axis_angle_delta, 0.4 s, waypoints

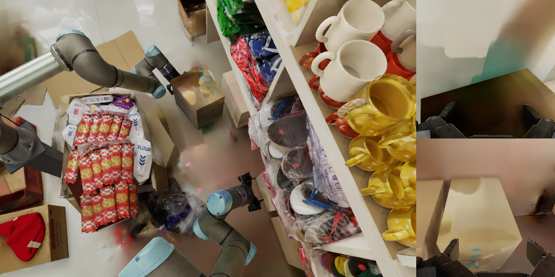R 669 -263 -62, 60 -14 -78, 35 93 11, 88. L 786 410 -350, 22 -64 -74, 91 -14 39, 88. Camera 412 -260 1087, 19 25 -95, 78 -62 0

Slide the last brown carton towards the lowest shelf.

right position: 0.0 0.0 0.0
left position: -0.3 -3.2 0.1; rotation: -0.23 0.96 -0.14 2.0
